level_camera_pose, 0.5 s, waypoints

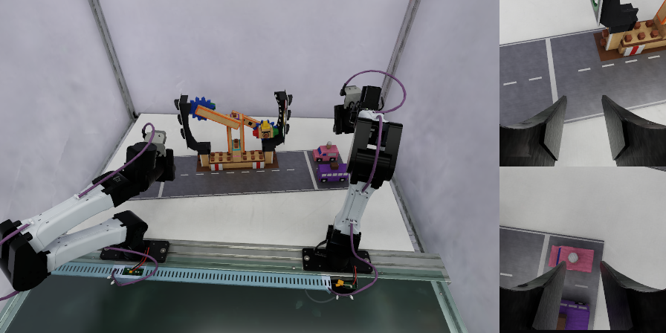R 329 647 891, -17 52 84, 98 -1 21, 41. L -280 668 707, 12 34 93, 99 0 -13, 43. Camera 819, -1 69 73, 100 1 0
R582662473483552584598499521041 L430667427512534593599500487043

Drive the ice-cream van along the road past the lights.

R581668468480550584597500523042 L430667427512534593599500487042
